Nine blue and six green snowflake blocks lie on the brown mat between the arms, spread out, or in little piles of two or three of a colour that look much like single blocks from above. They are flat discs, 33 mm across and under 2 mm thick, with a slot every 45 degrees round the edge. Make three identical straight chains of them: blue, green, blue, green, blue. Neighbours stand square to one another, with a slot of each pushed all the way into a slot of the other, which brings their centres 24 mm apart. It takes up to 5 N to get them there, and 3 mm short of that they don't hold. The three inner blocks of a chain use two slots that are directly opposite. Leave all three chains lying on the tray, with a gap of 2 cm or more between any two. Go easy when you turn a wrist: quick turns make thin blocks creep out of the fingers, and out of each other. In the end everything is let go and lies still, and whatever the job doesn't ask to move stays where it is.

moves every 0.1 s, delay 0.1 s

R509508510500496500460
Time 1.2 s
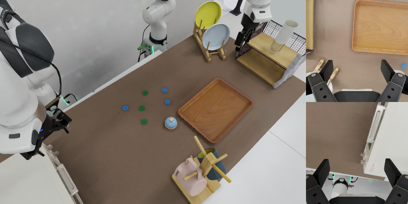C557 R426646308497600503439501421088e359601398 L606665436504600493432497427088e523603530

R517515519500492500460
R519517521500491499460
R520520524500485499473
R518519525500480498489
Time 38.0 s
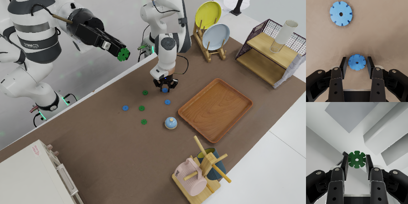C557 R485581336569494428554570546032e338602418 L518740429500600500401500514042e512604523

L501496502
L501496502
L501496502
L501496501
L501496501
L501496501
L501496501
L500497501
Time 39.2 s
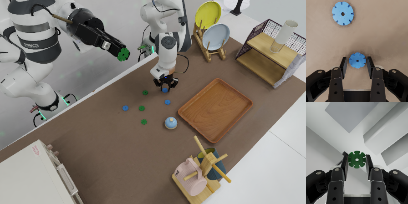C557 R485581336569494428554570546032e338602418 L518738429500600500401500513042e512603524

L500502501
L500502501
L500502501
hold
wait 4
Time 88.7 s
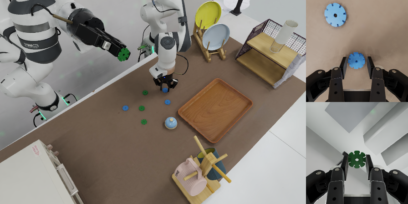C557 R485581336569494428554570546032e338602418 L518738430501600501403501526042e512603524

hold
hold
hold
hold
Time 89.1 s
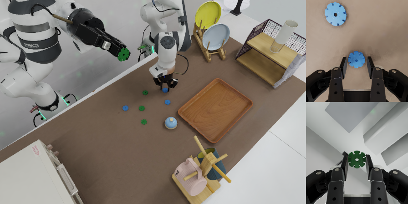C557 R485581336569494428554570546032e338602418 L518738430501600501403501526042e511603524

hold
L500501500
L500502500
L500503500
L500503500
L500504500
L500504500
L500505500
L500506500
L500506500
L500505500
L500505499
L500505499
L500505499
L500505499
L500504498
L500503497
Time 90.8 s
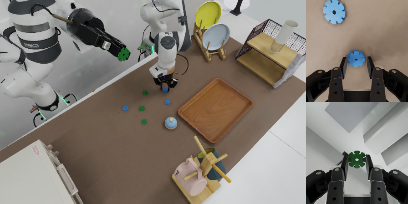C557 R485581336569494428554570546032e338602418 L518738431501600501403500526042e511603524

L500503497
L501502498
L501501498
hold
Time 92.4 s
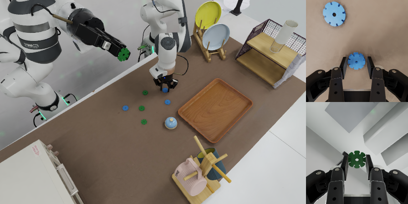C557 R485581336569494428554570546032e338602418 L518739430501600501404500526042e512603523

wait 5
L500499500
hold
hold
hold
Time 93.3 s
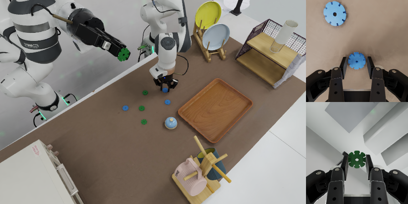C557 R485581336569494428554570546032e338602418 L518739430501600501403501526042e512603523

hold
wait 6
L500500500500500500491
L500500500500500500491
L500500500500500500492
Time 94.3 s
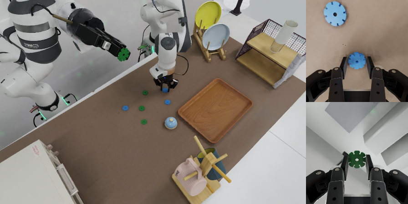C557 R485581336569494428554570546032e338602418 L518739430501600501403500526037e512603523

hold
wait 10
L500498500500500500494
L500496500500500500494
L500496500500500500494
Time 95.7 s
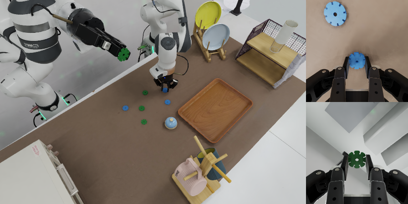C557 R485581336569494428554570546032e338602418 L518739430501600501403500526032e512603523

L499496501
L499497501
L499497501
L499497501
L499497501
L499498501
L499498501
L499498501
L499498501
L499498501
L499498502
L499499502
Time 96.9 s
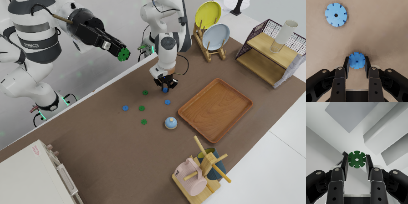C557 R485581336569494428554570546032e338602418 L518738429501600501403501526032e512603523

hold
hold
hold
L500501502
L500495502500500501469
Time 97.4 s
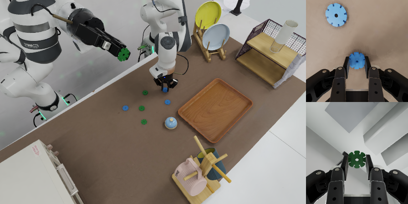C557 R485581336569494428554570546032e338602418 L518738430501600501403501526032e512603524

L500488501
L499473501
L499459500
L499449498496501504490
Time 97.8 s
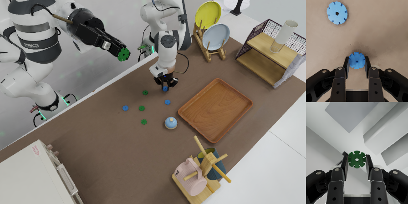C557 R485581336569494428554570546032e338602418 L518735430501600502403501525032e510603527

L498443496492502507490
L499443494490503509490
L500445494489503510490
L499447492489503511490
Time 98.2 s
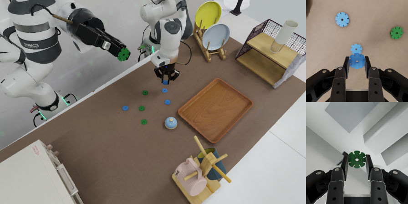C557 R485581336569494428554570546032e338602418 L518719429495600495404496526032e506601538

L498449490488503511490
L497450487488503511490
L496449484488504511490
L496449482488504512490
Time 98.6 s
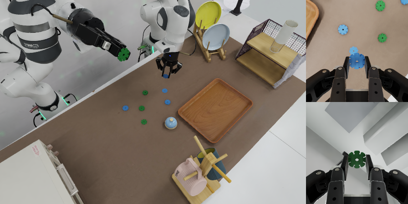C557 R485581336569494428554570546032e338602418 L517704427484597484405490529032e503601548

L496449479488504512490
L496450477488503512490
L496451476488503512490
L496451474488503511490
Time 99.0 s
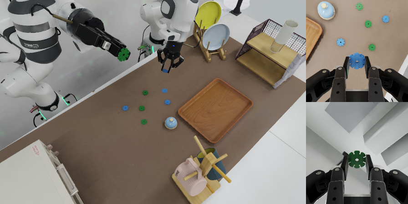C557 R485581336569494428554570546032e338602418 L516689423473592473407482533032e503601553

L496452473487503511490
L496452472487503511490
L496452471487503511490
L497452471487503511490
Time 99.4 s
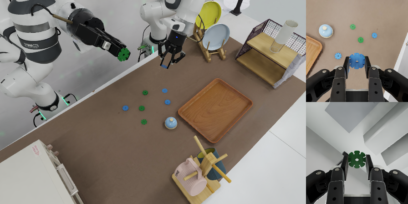C557 R485581336569494428554570546032e338602418 L514674417462585462410477537032e504601554

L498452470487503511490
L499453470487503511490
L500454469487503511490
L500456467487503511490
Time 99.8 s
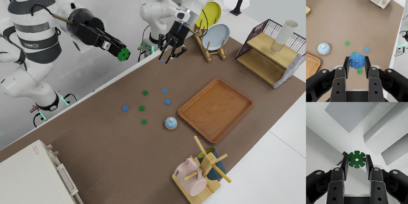C557 R485581336569494428554570546032e338602418 L512659411452574453414472542032e506601555

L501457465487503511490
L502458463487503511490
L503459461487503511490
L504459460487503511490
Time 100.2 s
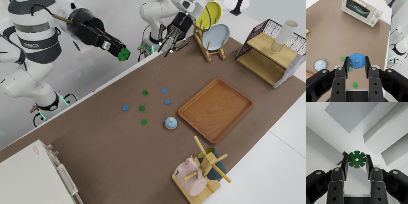C557 R485581336569494428554570546032e338602418 L510644405443561445418468548032e508601554

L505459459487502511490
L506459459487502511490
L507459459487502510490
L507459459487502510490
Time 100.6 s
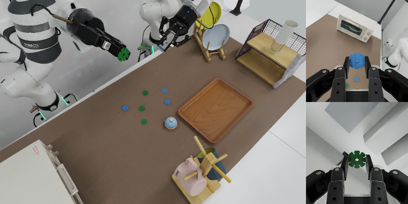C557 R485581336569494428554570546032e338602418 L509630398436546439424465554032e510601550

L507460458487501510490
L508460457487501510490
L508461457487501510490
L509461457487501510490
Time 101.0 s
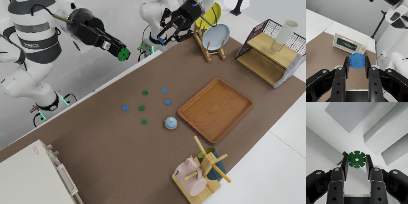C557 R485581336569494428554570546032e338602418 L508616391430530435428464560032e512600545

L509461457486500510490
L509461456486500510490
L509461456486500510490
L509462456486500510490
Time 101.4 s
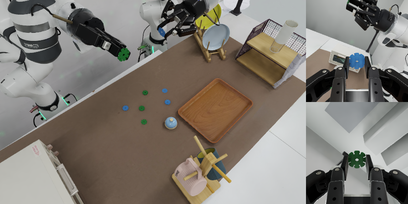C557 R485581336569494428554570546032e338602418 L508602384427512432433465566032e513601539

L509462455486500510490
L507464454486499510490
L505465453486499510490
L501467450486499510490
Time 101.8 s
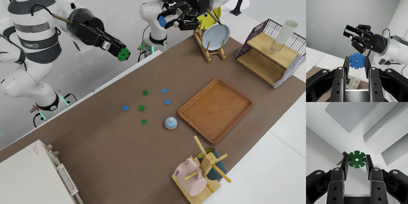C557 R485581336569494428554570546032e338602418 L508588376426494433438467571032e515602532

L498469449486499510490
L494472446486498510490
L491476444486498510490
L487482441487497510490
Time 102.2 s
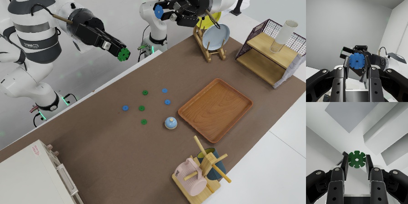C557 R485581336569494428554570546032e338602418 L504575367427475436442470576032e516604522

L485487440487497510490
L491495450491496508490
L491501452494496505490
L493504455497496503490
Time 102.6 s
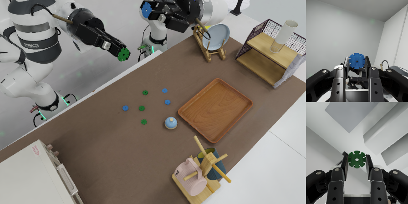C557 R485581336569494428554570546032e338602418 L497569357430461440446474580032e516608512

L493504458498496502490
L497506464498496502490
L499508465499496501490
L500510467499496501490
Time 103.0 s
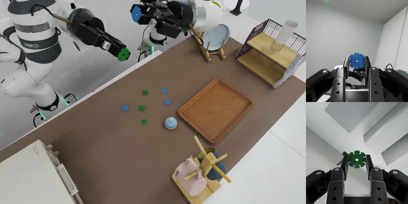C557 R485581336569494428554570546032e338602418 L491568351431459441446475580032e515611505

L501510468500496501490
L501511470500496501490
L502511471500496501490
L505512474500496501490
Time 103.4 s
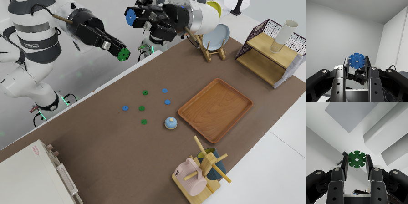C557 R485581336569494428554570546032e338602418 L489567348431458441446475581032e515613502

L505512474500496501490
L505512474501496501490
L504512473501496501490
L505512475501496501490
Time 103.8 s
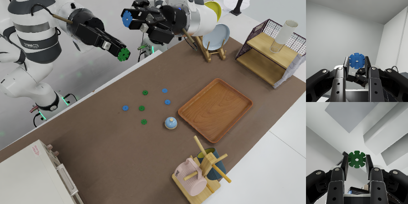C557 R485581336569494428554570546032e338602418 L487567346431458441446475580032e514614500

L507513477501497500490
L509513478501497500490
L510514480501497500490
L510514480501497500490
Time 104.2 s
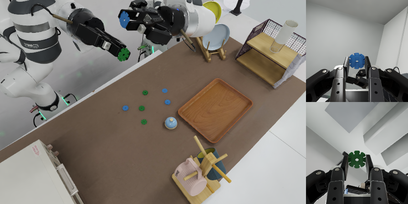C557 R485581336569494428554570546032e338602418 L486567345431458441446476580032e514616498

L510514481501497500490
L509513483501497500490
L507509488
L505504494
